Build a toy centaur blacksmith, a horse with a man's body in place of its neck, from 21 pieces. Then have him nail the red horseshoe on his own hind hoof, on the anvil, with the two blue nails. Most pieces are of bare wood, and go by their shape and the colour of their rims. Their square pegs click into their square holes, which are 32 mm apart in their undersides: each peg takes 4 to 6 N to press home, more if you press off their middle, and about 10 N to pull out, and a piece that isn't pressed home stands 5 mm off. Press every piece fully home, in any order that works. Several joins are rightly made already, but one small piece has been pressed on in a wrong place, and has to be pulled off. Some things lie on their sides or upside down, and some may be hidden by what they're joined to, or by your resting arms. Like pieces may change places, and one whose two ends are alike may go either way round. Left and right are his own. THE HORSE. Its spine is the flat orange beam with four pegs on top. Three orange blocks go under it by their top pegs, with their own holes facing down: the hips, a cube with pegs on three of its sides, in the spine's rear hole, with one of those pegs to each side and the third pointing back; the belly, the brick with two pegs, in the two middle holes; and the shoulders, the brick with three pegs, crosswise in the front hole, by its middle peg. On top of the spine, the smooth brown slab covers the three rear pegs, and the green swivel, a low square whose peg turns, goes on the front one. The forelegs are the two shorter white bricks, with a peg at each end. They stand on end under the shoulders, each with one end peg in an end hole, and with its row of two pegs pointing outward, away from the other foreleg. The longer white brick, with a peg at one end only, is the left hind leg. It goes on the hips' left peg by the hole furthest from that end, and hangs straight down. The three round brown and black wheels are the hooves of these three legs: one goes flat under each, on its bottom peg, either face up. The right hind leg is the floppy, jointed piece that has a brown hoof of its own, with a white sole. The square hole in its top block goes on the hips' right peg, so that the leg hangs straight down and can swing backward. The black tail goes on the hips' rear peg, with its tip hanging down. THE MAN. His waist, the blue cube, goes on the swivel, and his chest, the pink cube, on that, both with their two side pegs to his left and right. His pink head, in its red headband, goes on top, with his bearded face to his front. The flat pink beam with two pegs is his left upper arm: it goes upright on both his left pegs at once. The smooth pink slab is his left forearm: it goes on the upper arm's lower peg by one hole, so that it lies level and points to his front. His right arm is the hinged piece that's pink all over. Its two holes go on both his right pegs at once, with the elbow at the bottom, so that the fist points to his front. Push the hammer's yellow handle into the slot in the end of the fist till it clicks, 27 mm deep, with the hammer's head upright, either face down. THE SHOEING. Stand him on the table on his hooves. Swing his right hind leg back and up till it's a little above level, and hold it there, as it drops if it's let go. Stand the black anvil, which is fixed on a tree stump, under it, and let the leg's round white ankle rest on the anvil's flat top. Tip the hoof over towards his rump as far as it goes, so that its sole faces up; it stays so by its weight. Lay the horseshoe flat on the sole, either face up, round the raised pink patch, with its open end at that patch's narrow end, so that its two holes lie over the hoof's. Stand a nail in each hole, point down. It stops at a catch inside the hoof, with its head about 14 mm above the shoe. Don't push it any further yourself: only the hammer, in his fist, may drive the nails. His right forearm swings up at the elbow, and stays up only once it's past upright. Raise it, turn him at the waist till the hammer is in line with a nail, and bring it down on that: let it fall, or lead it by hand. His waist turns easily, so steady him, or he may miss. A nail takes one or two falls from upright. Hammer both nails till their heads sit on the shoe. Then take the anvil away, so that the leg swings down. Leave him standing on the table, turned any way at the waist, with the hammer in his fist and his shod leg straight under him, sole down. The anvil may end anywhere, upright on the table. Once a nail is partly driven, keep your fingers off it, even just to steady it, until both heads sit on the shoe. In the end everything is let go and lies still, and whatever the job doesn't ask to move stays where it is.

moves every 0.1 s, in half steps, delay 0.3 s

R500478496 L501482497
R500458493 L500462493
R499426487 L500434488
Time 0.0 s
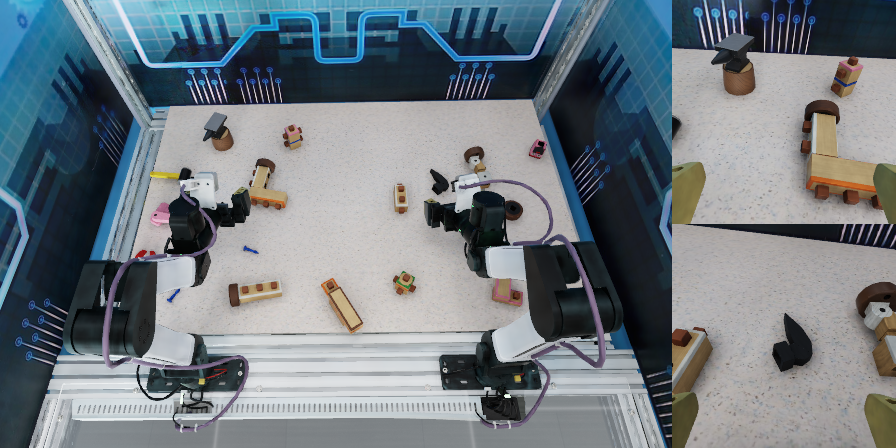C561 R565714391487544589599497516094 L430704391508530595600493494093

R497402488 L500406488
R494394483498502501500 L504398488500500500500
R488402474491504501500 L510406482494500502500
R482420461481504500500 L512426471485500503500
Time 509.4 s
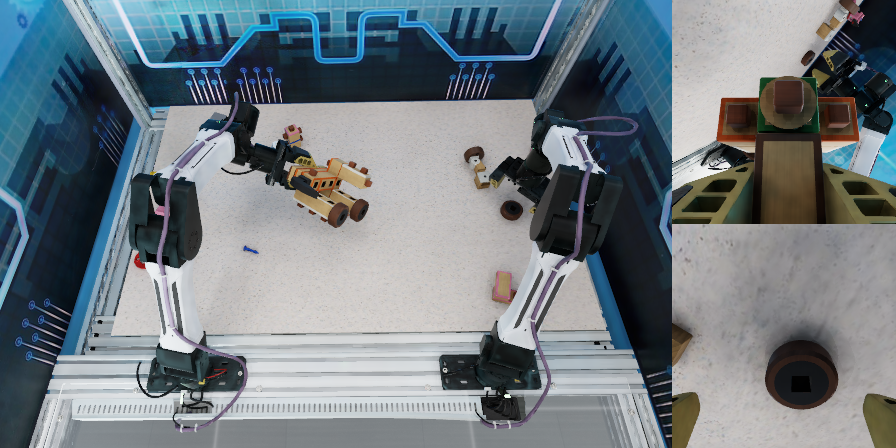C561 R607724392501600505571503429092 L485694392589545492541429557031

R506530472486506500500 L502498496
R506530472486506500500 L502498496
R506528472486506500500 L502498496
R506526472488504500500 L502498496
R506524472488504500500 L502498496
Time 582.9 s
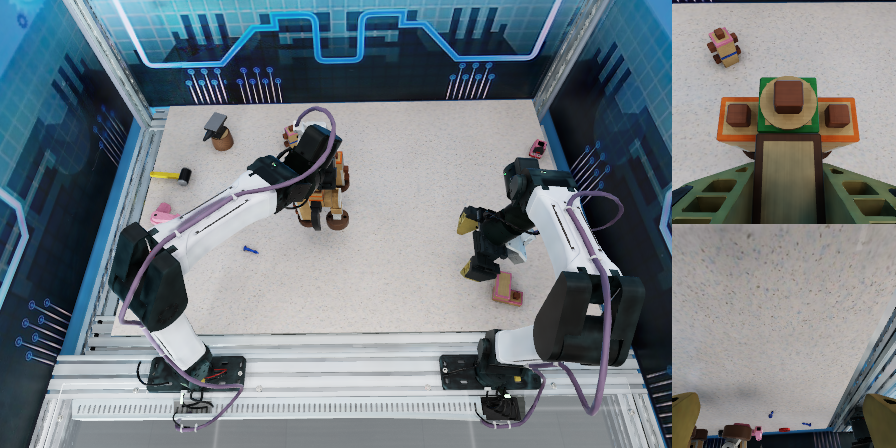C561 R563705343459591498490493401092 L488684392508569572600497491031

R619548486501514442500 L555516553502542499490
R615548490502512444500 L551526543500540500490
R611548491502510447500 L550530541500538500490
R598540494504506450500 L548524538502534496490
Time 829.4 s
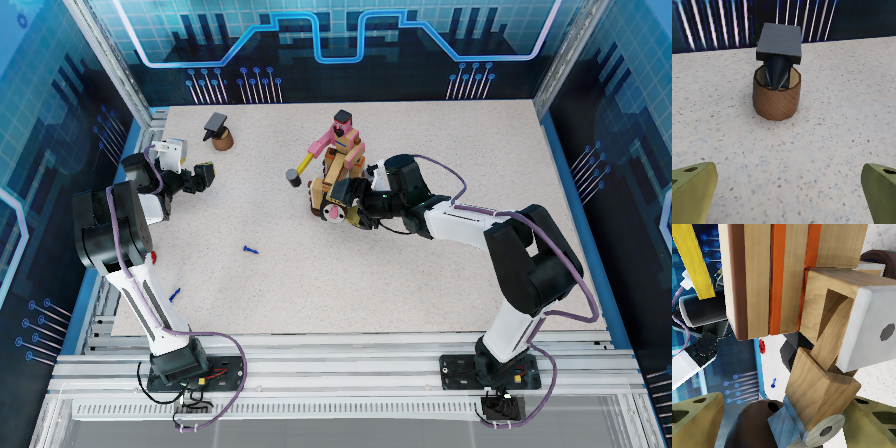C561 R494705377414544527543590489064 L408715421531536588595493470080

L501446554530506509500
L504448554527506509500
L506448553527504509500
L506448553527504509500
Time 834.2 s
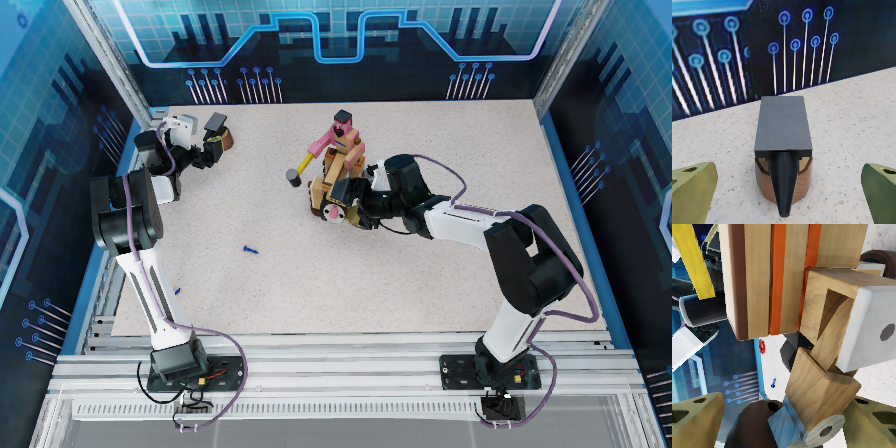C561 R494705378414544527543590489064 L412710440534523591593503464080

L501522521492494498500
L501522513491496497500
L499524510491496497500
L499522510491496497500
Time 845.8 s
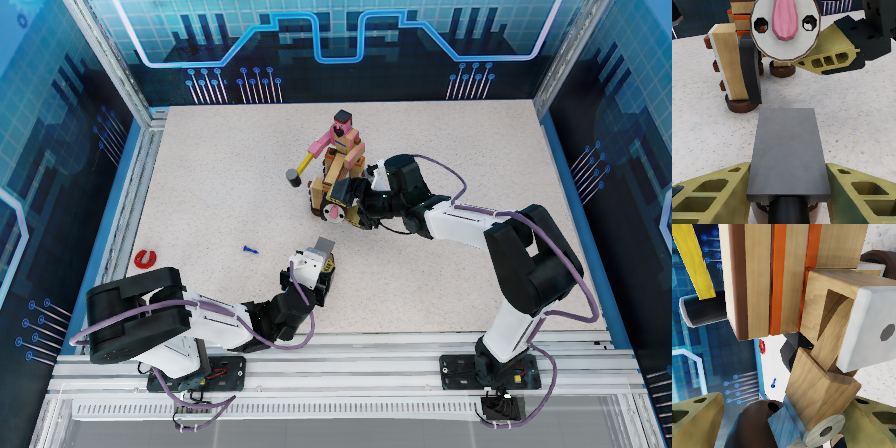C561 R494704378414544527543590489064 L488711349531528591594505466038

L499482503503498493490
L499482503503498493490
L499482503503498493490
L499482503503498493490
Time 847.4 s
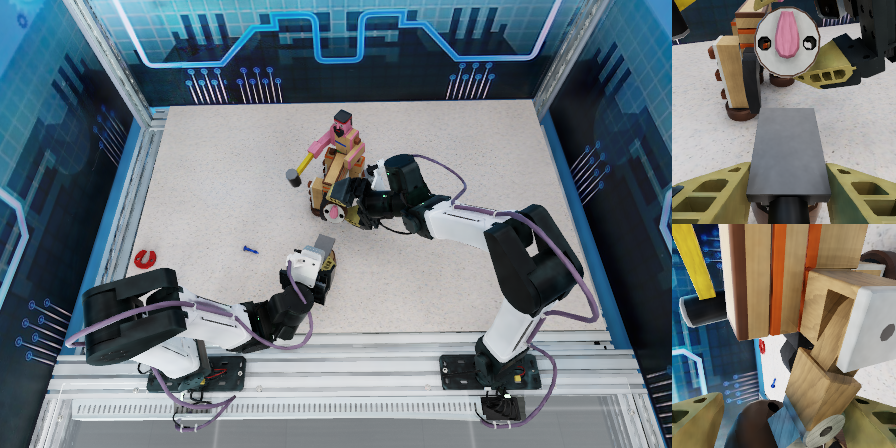C561 R494704378414544527543590489064 L488708349532525592594502467038

L509512525
L515518535499498503490
L520524539
L521518525499506503490
L521514522499508503490
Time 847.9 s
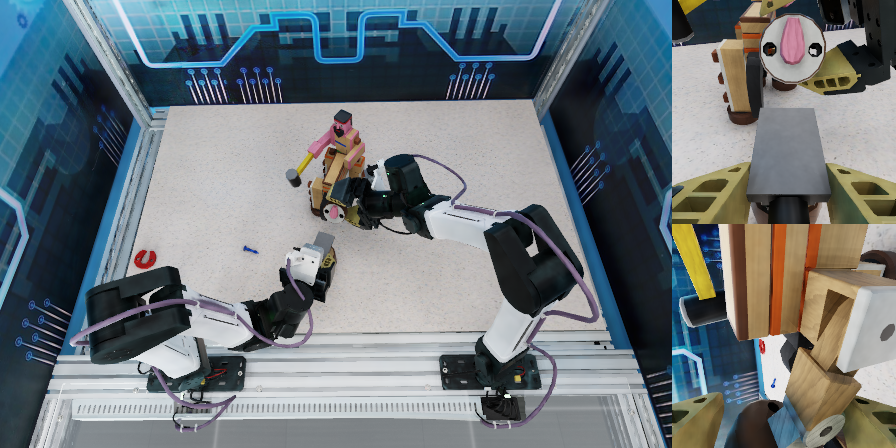C561 R494704378414544527543590489064 L488708352530524592595501469038

L522512519499510503490
L523512521498508504490
L519512514498508504490
L519514511498510504490
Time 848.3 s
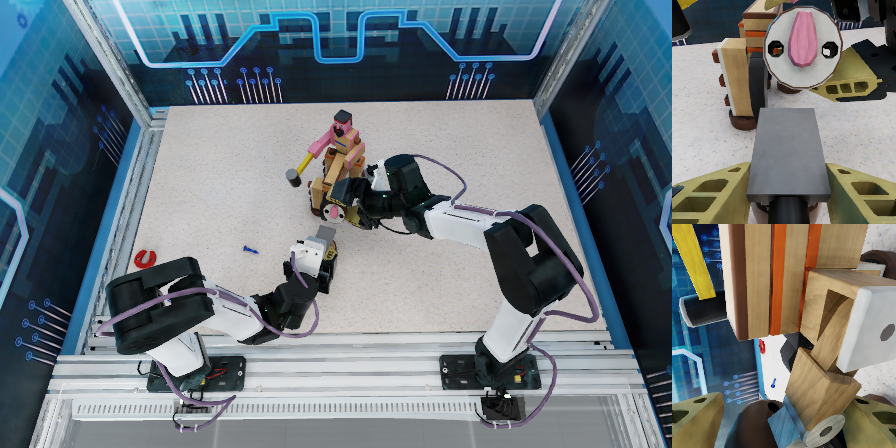C561 R494704378414544527543590489064 L489709356528523593596501471038

L518518513497510507490
L518520517497508507490
L519518519497508507490
L519516514498508504490
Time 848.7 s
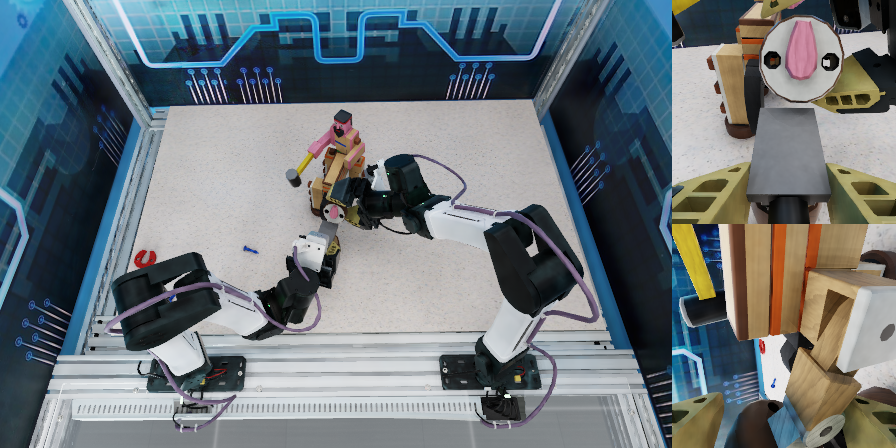C561 R494704378414544527543590489064 L490709359528523593596500471038

L514516507498508504490
L514516503498510504490
L513514501499508506490
L512514500497508507490
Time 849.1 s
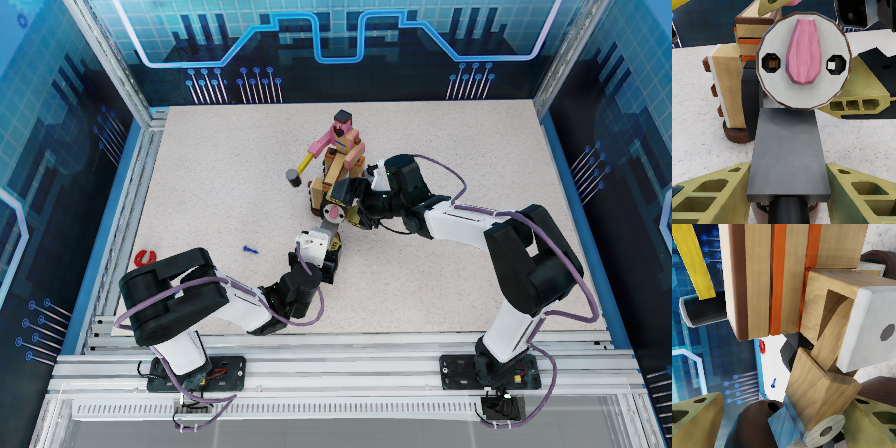C561 R494704378414544527543590489064 L491710361528523593596500471038

L510516501497508507490
L510516501497508507490
L510516501497508507490
L510516501496508505490
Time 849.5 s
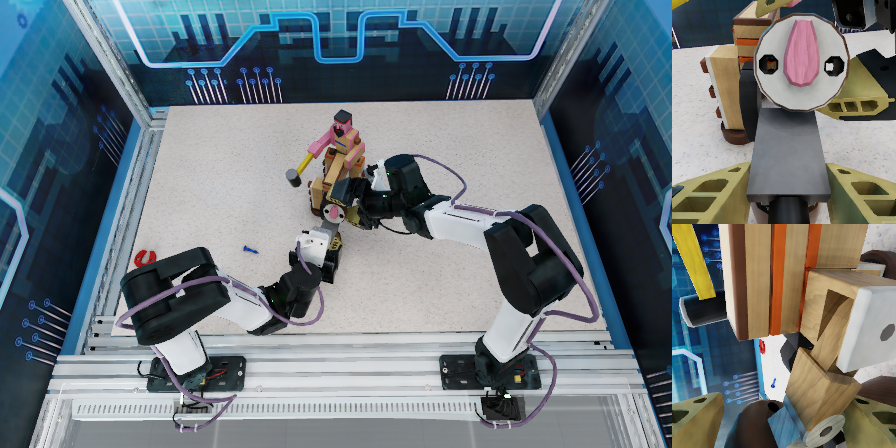C561 R494704378414544527543590489064 L492710362528523593596500471038

L510516501496508505490
L510514501498506504490
L509514499498506504490
L507514500498504504490
L507510500498504504490
L507510500498504504490
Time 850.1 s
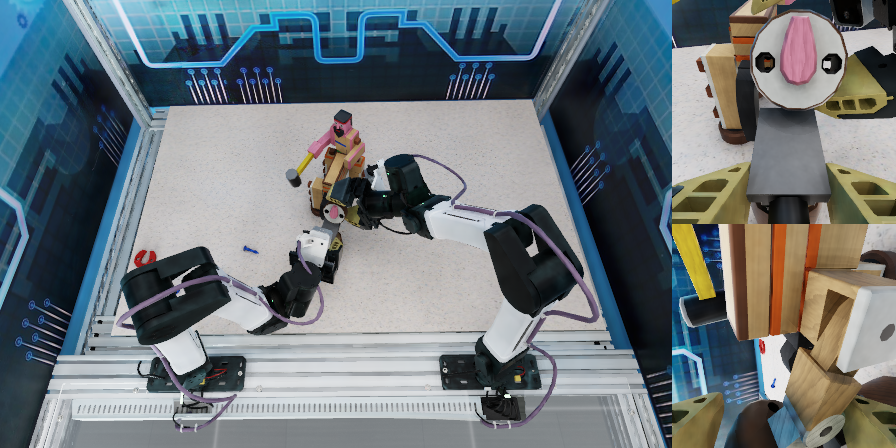C561 R494704378414544527543590489064 L492710362529524593595501470038

L507510500498504504490
L507510500498504504490
L507510500498504504490
L504512500498504504490
L504514500498504504490
L504512500498504504490
L503512498498504504490
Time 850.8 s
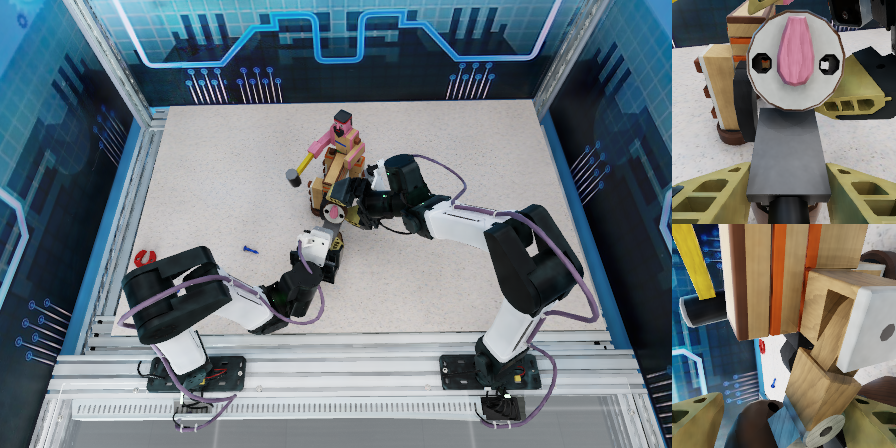C561 R494704378414544527543590489064 L492710362530523593595501469038

L503508501
L503508501
L502508499
L502508499
L502508499
L502508499
L502508499
L502508499
L502508499
L502512506
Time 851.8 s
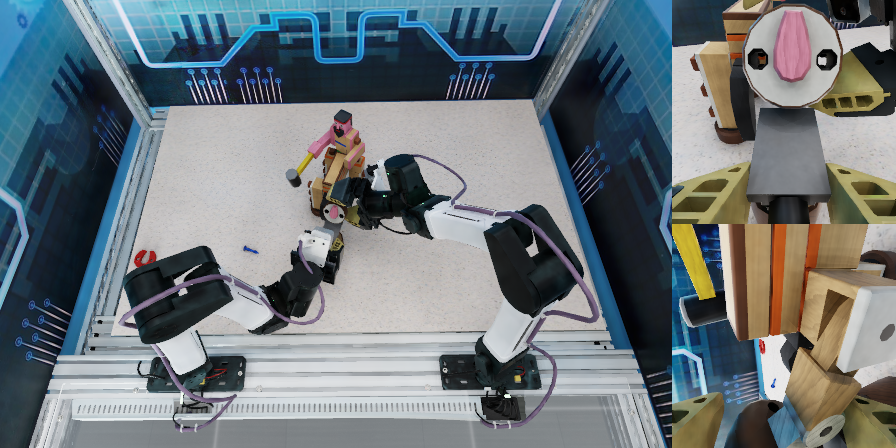C561 R494704378414544527543590489064 L493711362530524592595501469038

L502516511
L505516516
L510510520
L514502522
L514502522
L511504514
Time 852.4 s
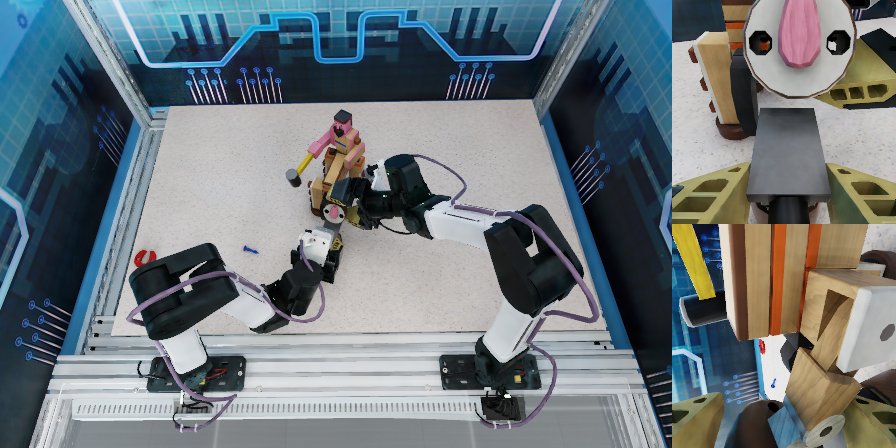C561 R494704378414544527543590489064 L492713363530526592595502469038

L510502512
L510502512
L510502512
L510504512
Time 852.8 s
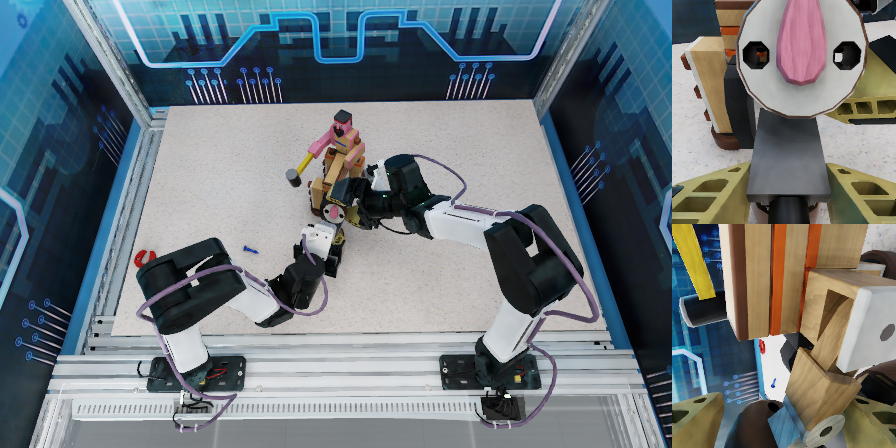C561 R494704378414544527543590489064 L494713366530525592595502469038

L510504512
L508506512
L506506510
L506508506
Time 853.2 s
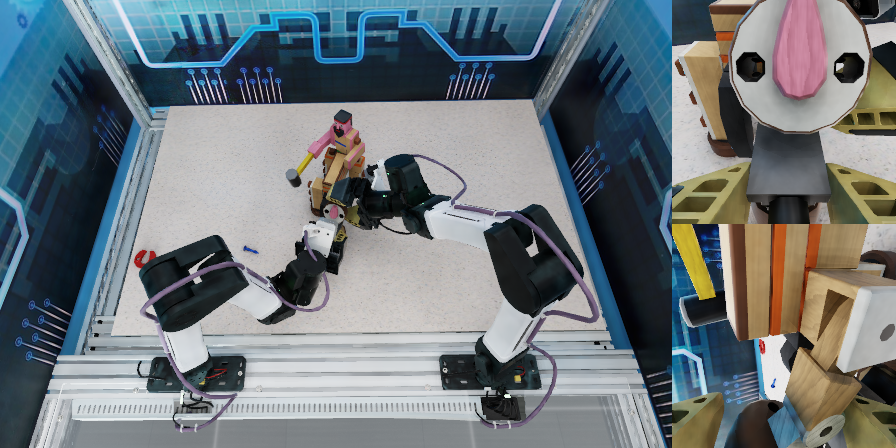C561 R494704378414544527543590489064 L495713368530525592595502469038

L506508501
L506508501
L504508500
L504508500
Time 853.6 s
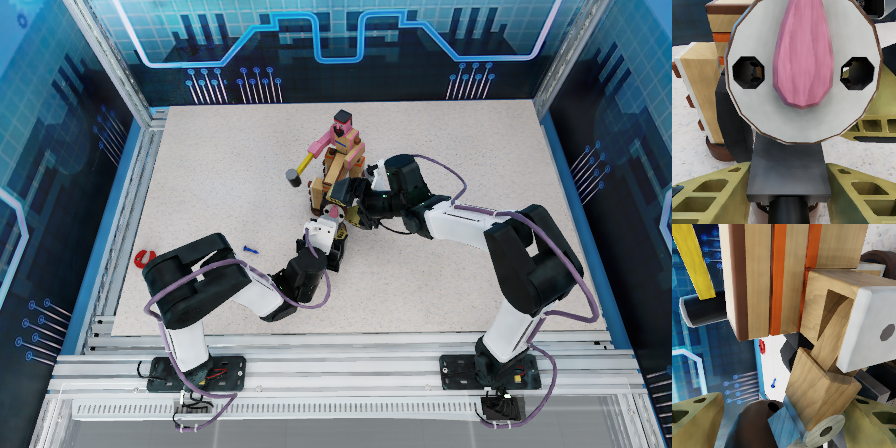C561 R494704378414544527543590489064 L495713370530525592595502469038

L504508500
L504508500
L504508500
L503508501
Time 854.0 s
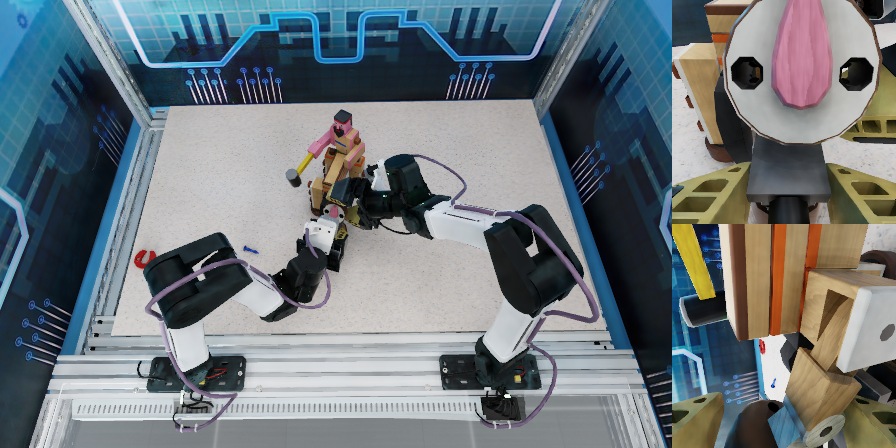C561 R494704378414544527543590489064 L495713370530525592595502469038

L502508499
L500506500
L499508498
L499508498
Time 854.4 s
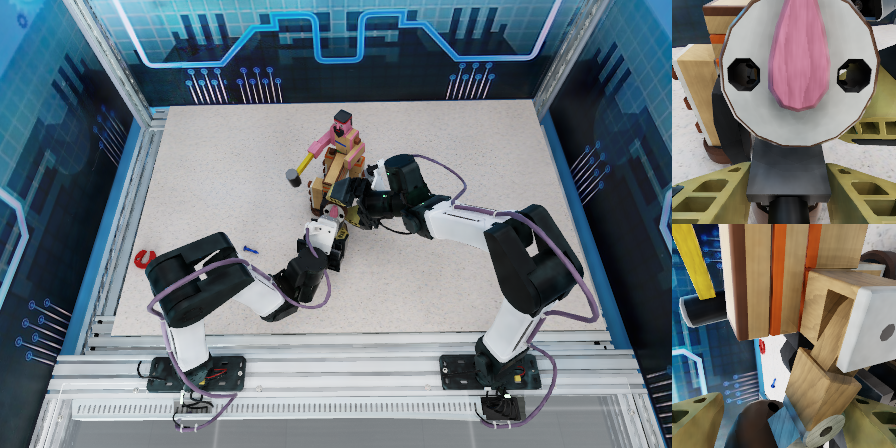C561 R494704378414544527543590489064 L495713370530524592595501469038

L499508498
L499506498
L499506498
L499508498
L499506498
L499506498
L499506498
L499506498
L499506498
L499508498
L499506498
L499506498
L499506498
L499506498
R504500500501502502500 L499506498
R509500496503506501500 L499506498
R513500494507504500500 L499506498
R513498491509500499500 L499506498
R514500489512498497500 L499506498
R516500488517494496500 L499506498
R517500486518494495500 L499506498
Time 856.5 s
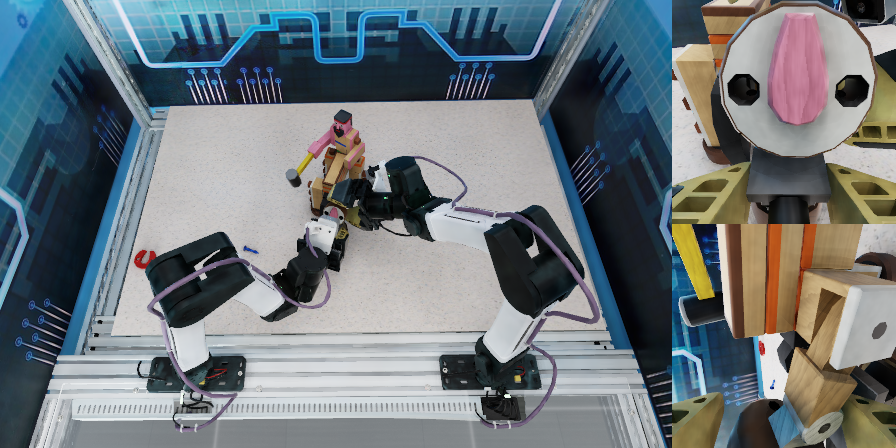C561 R494705377415543529542590490064 L496713370531524592595501468038

R519498488516494495500 L499506498
R519494488514494496500 L499506498
R520490487512494497500 L499506498
R526490481509494496500 L499506498
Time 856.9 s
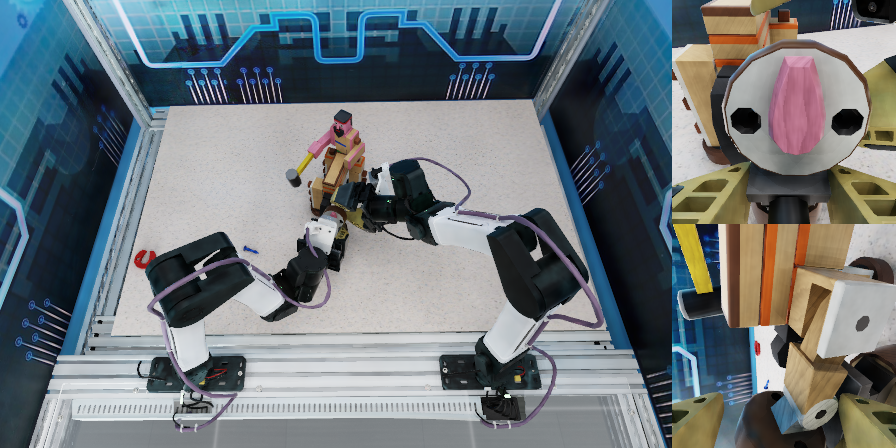C561 R496706377415543530544590495064 L496713370531524592595501468038

R533490477508494497500 L499506498
R544490469507492496500 L499506498
R552490462504490495500 L499506498
R537498462500490496500 L499506498
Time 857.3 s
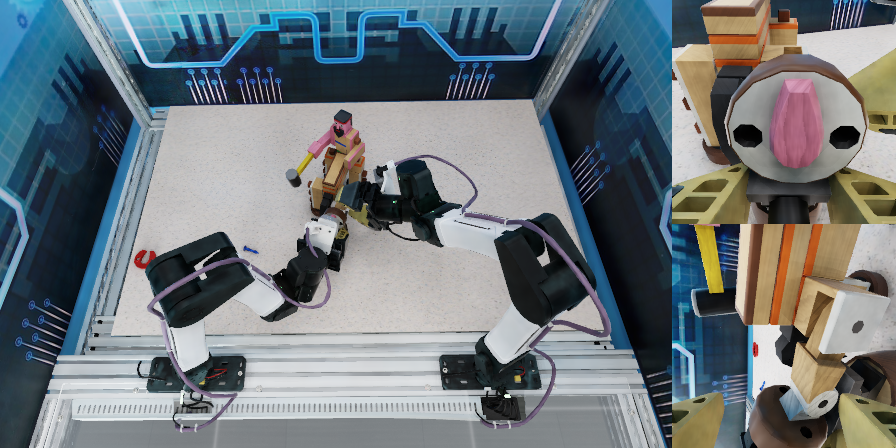C561 R500703377415542533545590501064 L496713370531524592595501468038

R532510458503486493500 L499506498
R530520455505482490500 L499506498
R535524454507482488500 L499506498
R526518459506484491500 L499506498
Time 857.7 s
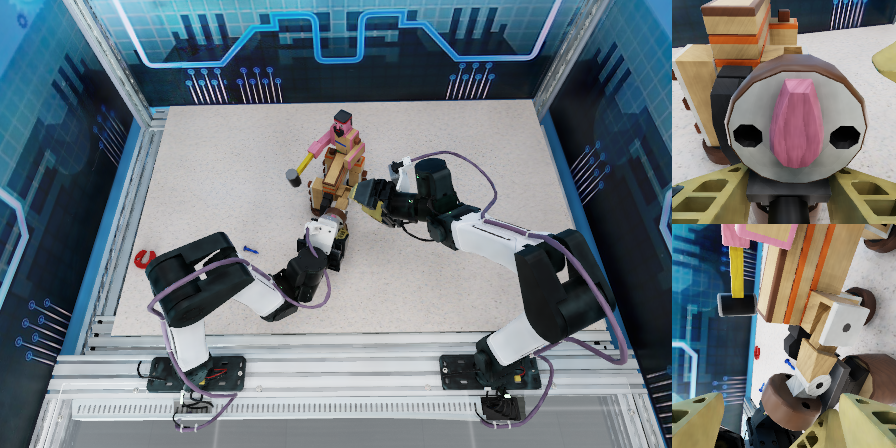C561 R507698376416539537545589508064 L496713370531524592595501468038

R520516461506484491500 L499506498
R516518461505486492500 L499506498
R517518463503486493500 L499506498
R518518465503486493500 L499506498
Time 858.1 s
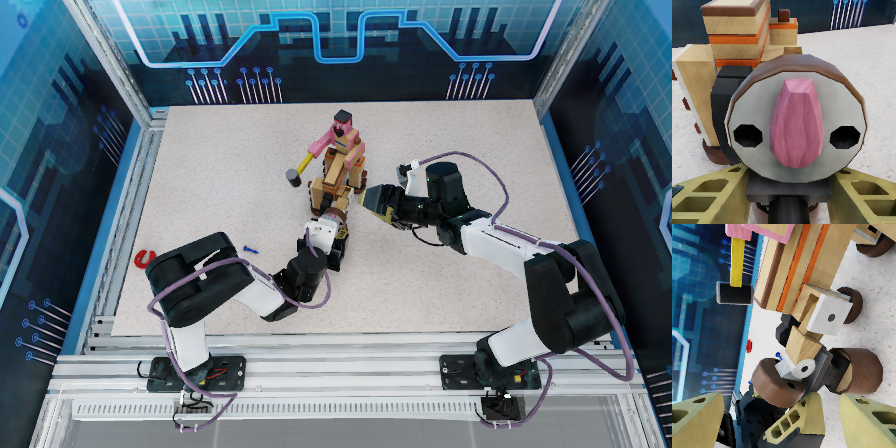C561 R511698374416540537548587516064 L496713370531524592595501468038

R519516467503486493500 L499506498
R518518465503486493500 L499506498
R511516465500488496500 L499506498
R506518468495488496500 L499504498
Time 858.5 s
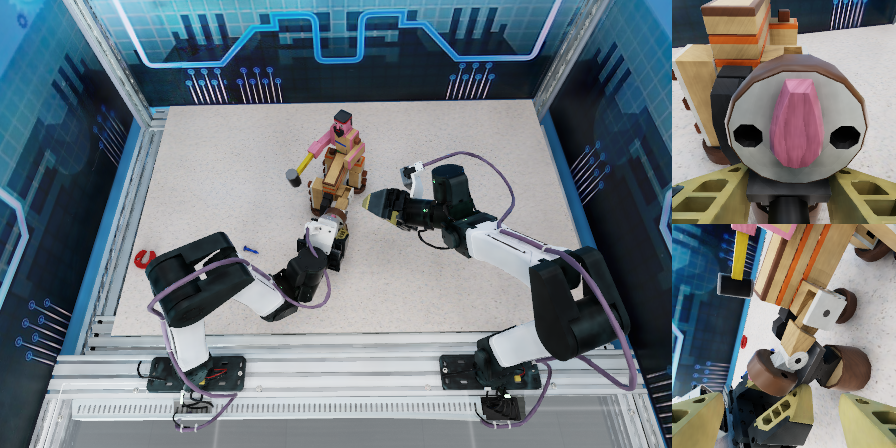C561 R514698373416540537549584522064 L496713370531524592595501468038

R502518470493490497500 L499506498
R501518471492490498500 L499506498
R502516473492492498500 L499506498
R502516473490492499500 L499504498
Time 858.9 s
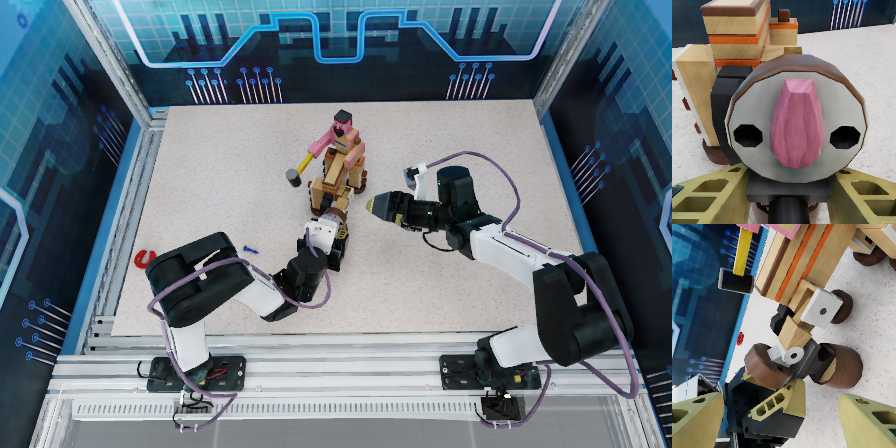C561 R516698372416539537550582527064 L496713370531524592595501468038

R502516473490492499500 L499504498
R502516473490492499500 L499504498
R502518473489492498500 L499504498
R500516474489492498500 L499504498
R500514478492494498500 L499504498
R500512481494494499500 L499504498
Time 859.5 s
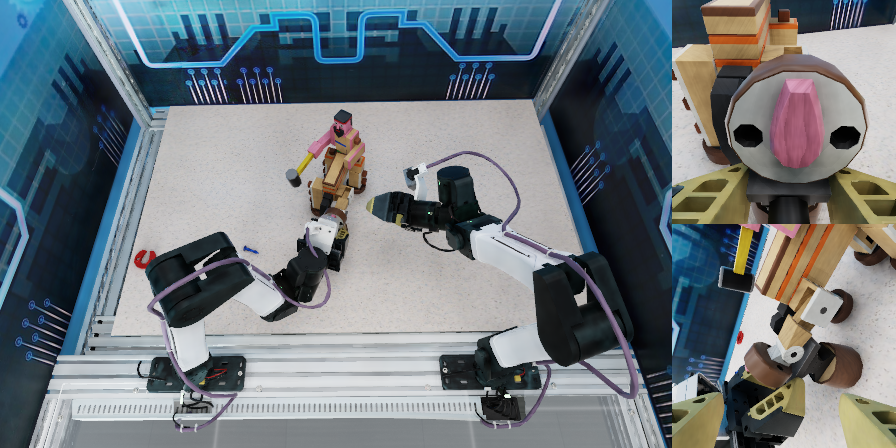C561 R516698372416539537550582527064 L496713370531524592595501468038

R501510483494494499500 L499504498
R501510483494494499500 L499504498
R501510483494494499500 L499504498
R501510483494496499500 L499504498
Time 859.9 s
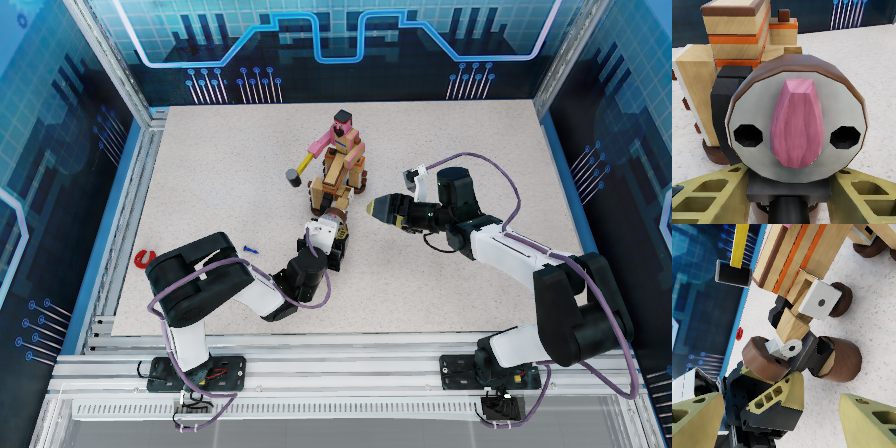C561 R516699371416540535550582526064 L496713370531524592595501468038

R499510484494496499500 L499504498
R499510484494496499500 L499504498
R499510484494496499500 L499504498
R499510484493496500500 L499504498
R499510484493496500500 L499504498
R500508486494496499500 L499504498
R499506487494496499500 L499504498
R499506487496496500500 L499504498
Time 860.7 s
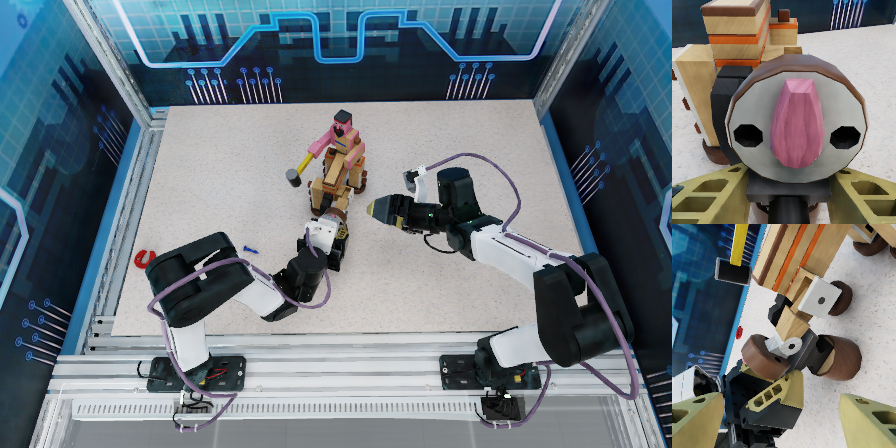C561 R516699370416541535550582526064 L496713370531524592595501468038

R500506488 L499504498
R500504488 L499504498
R498504489 L499504498
R498504489 L500504500
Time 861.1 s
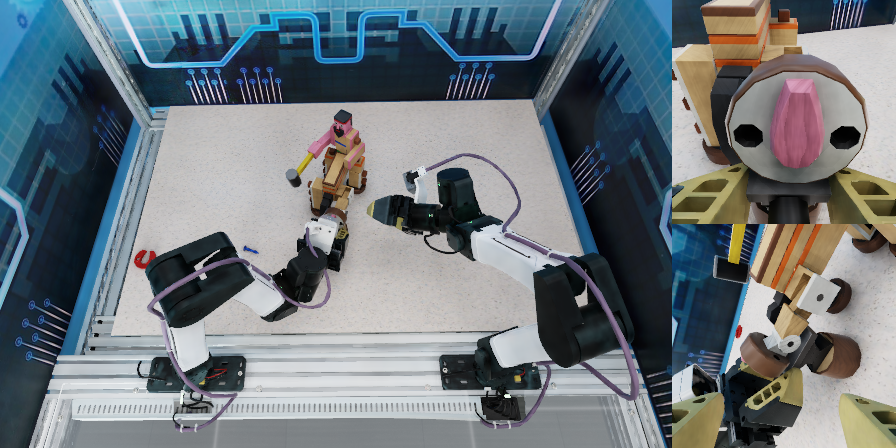C561 R516700370415541534550582526064 L496713370531524592595501468038

R499504491 L500504500
R499504491 L500504500
R499504491 L500504500
R499504491 L499504498
R499504491
R499504491
R500502493
R500502496
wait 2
L500498500501500502527
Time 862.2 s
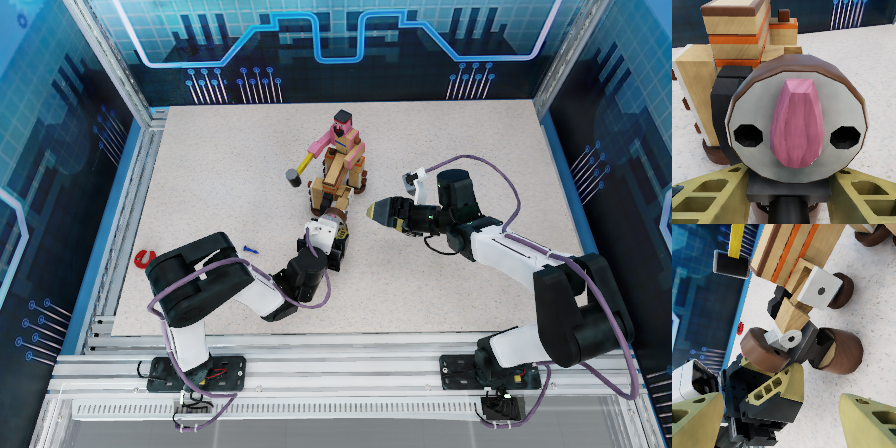C561 R516700369415541533550583526064 L496713370531524592595501468038

L500496500500500500527
L499490503502498499518
L502476506507496493500
L499462498510496489500
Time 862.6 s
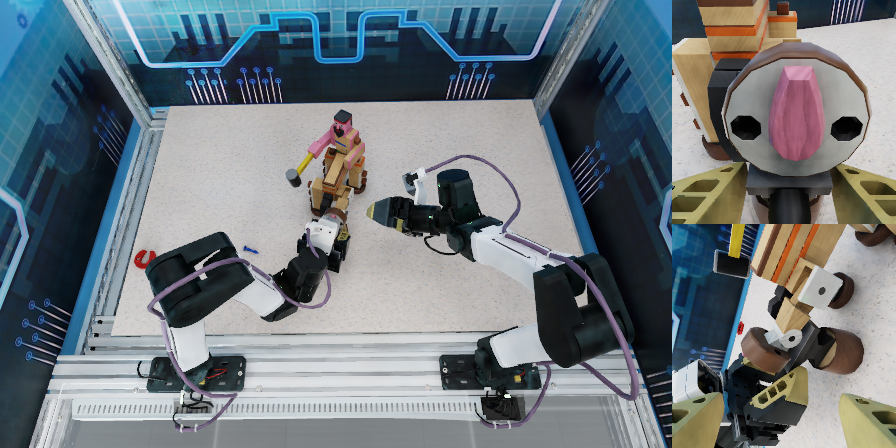C561 R516700369415541533550583526064 L495715370531527591594503467054

L496454491511496488500
L492448484513496487500
L493436481514496484500
L494426483515494483500
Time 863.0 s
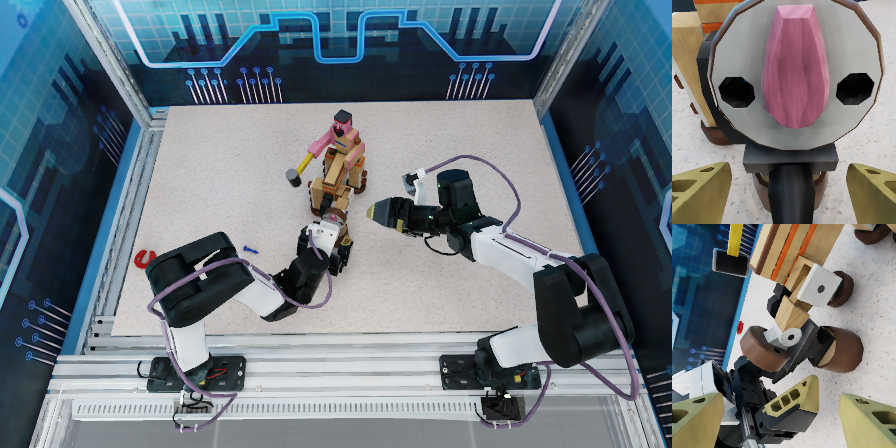C561 R516700369415541532550583525064 L495719368530532590594506467064

L490426485515492483500
L490428492504490488500
L490428499494488494500
L493426504486488497500
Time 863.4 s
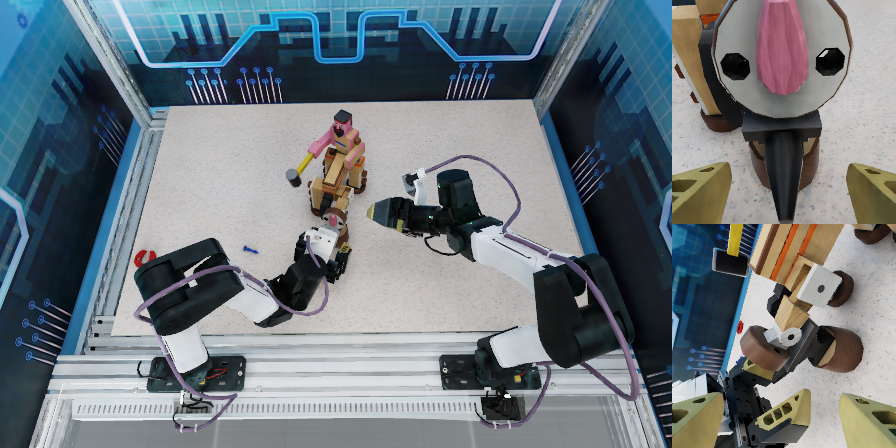C561 R516700369415541532550583525064 L494717364533533589593506464064

L502426511482490497500
L503436508478492502500
L502446503474494505500
L498448504473494506500
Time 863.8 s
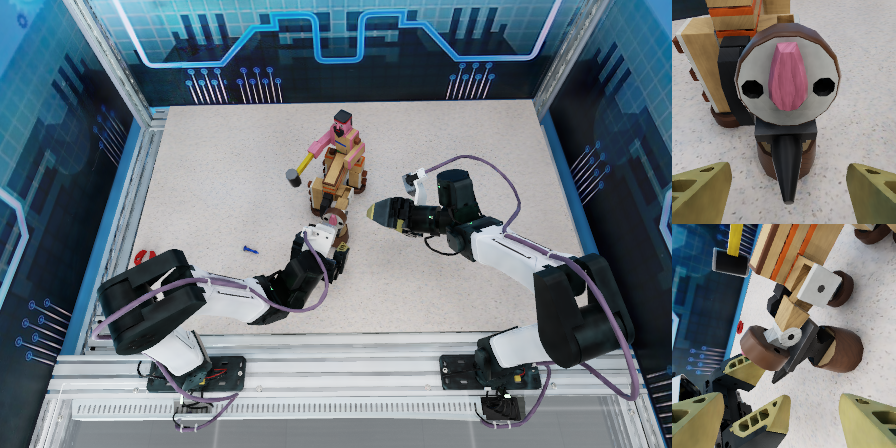C561 R516700369415541532550583525064 L493712362530540586593505465064

L496444505474494505500
L496440505476494503500
L496438505476494503500
L497444507487496499500
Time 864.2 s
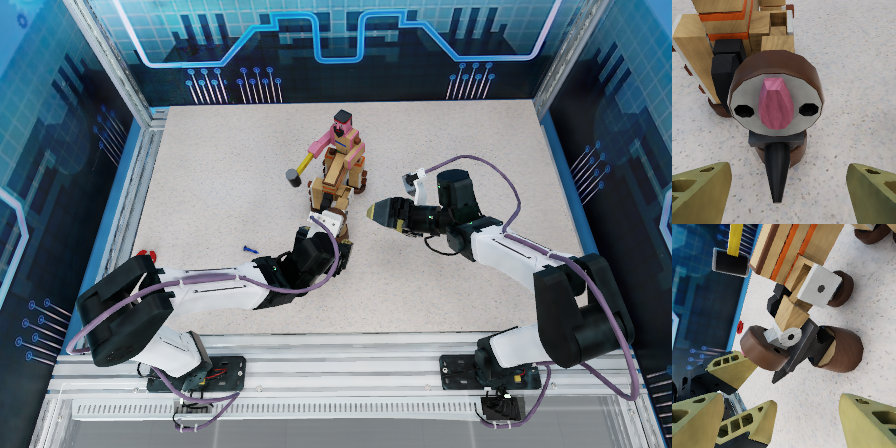C561 R516700369415541532550583525064 L494708361527556578593505465064

L499452510497496495500
L499464510503496493500
L505456518510496489500
L511446524515494486500
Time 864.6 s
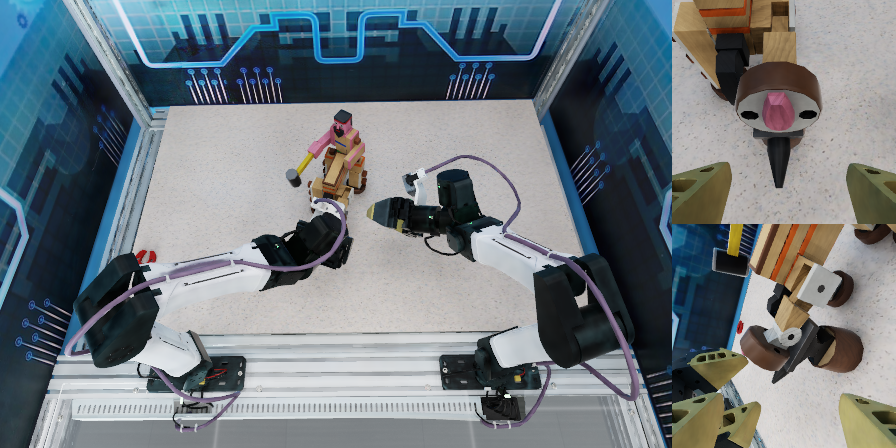C561 R516700369415541532550583525064 L493706359522570568593505464064

L514442529516494485500
L516442528518494484500
L517440530518496484500
L517440530518496484500
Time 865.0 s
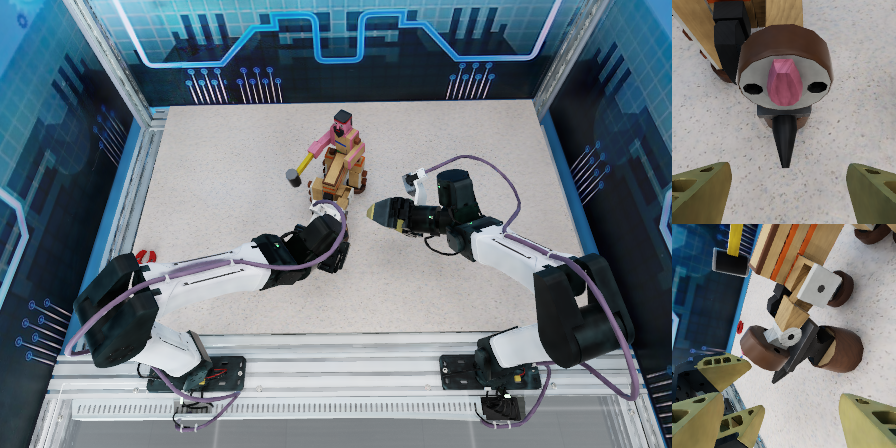C561 R516700369415541532550583525064 L492708358520573565593507464064

L517440530518496484500
L517440530520496483500
L518440531520494483500
L518440531520494483500
L518438531520496483500
L518440531520496483500
L518440531520496483500
L518438531520496483500
L518440531520496483500
L518440531520496483500
L518440531520496483500
L518438531520496483500
L518438531520496483500
L518440529518496484500
L518440529518496484500
L518440529518496484500
L517444527518496484500
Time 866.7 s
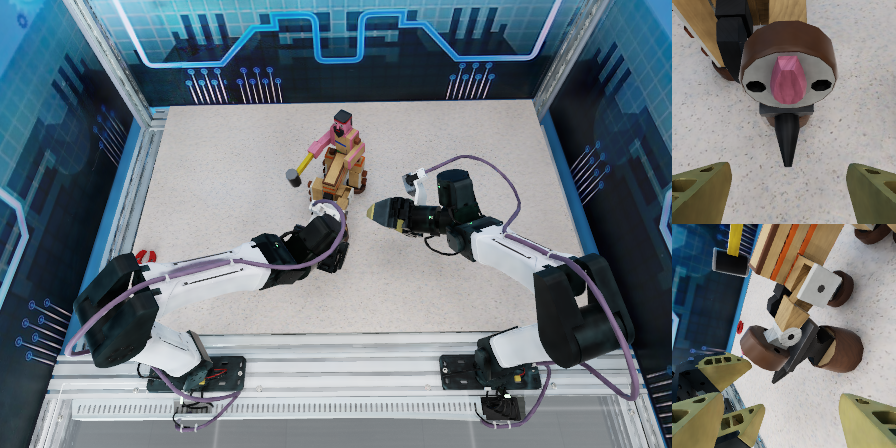C561 R516700369415541532550583525064 L491708358519574565593507464064

L516444525519496485500
L516444525519496485500
L516446525519496485500
L516446525519496485500
L516444525519496485500
L516444525519496485500
L521420536526494478500
L527394549534492471500
L526396548534492471500
L525402546533492474500
L518420539529492479500
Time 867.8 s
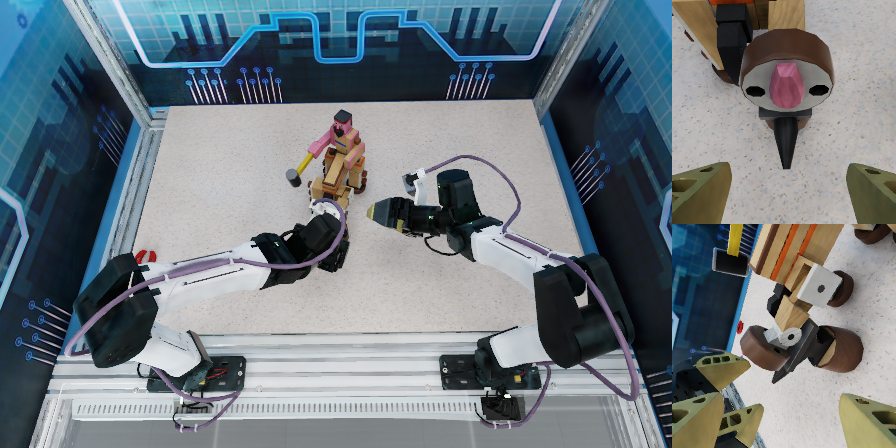C561 R516700369415541532550583525064 L492707358520573565593506464064

L515428535526492481500
L514440529522494486500
L512448526519496488500
L511454524517496489500
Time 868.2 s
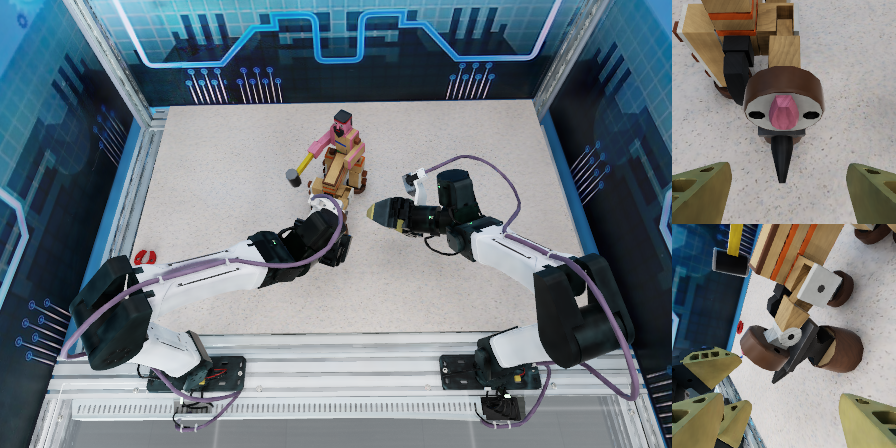C561 R516700369415541532550583525064 L493703360523570568594503465064

L510460520515496490500
L509466518513496491500
L508470516512498492500
L506476513510498494500
L506480513509498496500
L506480513508498495500
L506478513508498495500
L506478513508498495500
L506478513508498495500
L509478513510498494500
L509476513510498494500
L509476513510498494500
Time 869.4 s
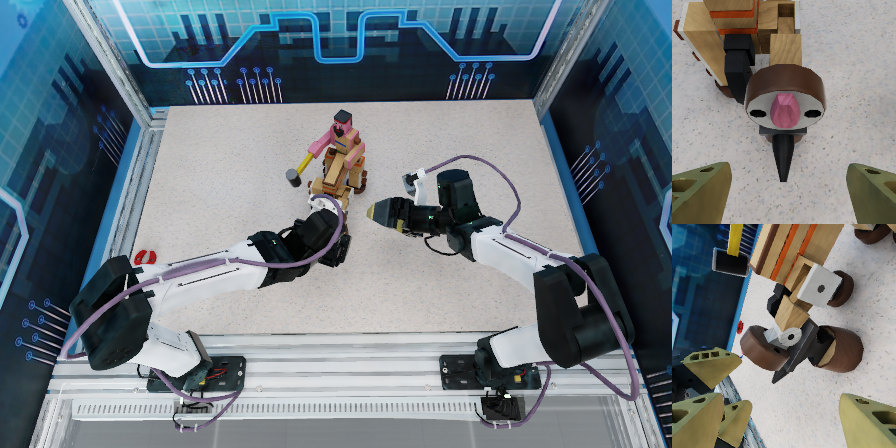C561 R516700369415541532550583525064 L493703360522570568594504466064

L509476513510498494500
L509476513510498494500
L509476513510498494500
L509476513510498494500
L509476513510498494500
L509476513510498494500
L508478512508498495500
L506480510508498495500
L506482510507498496500
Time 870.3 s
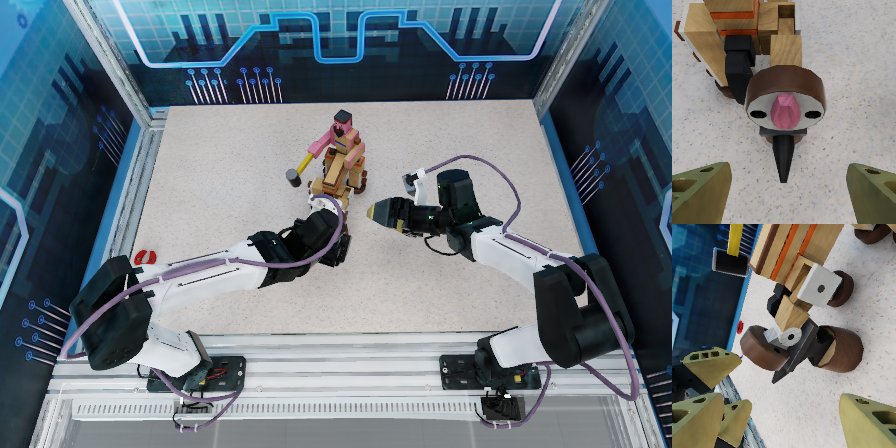C561 R516700369415541532550583525064 L493703360522570568594504466064

L506482510507498496500
L506482510507498496500
L506482510507498496500
L506482510507498496500
L508482509507500496500
L507486507505500497500
L505490504
L501494502
